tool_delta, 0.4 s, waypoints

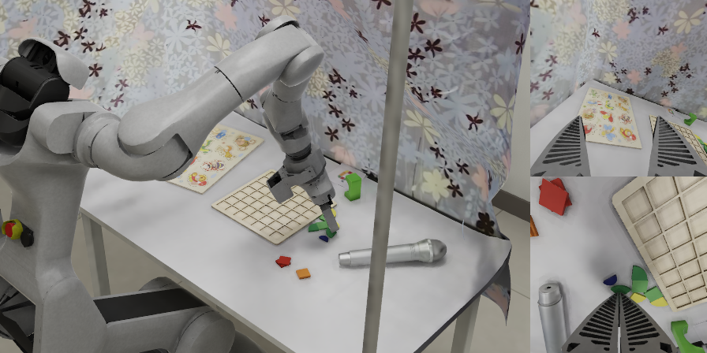R 160 1213 1562, 36 93 9, -25 0 97, 0. L -314 1064 1728, 62 36 70, 78 -31 -54, 119. Camera 1235, 0 57 82, 100 0 0

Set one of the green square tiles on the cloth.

R499499496
